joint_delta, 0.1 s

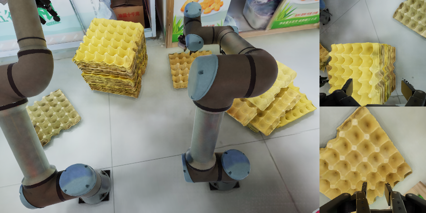R joints 86 -69 94 -128 -94 38, 670 -236 164, 22 -8 -97, 65 76 9, 35. L joints 99 -47 13 -42 -117 30, 646 418 435, -15 -48 -86, 25 83 -50, 87. Camera -143 -6 962, 50 -3 -87, -9 -100 -1

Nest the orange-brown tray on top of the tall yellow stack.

R470524571438456506500 L500500500500500500501
